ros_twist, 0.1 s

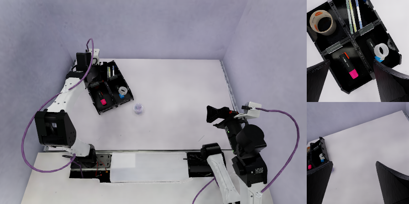R 136 -287 336, 100 4 -9, 1 -93 -38, 82. L 423 278 206, 76 -4 -65, -6 -100 0, 82. Camera -183 2 942, 51 -3 -86, -2 -100 2

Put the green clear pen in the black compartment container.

right_twist: {linear: {x: 0.000, y: 0.000, z: 0.000}, angular: {x: 0.00, y: 0.00, z: 0.00}}
right_gripper: {position: 0.082}
left_twist: {linear: {x: 0.005, y: 0.002, z: 0.000}, angular: {x: 0.00, y: 0.00, z: 0.00}}
left_gripper: {position: 0.082}
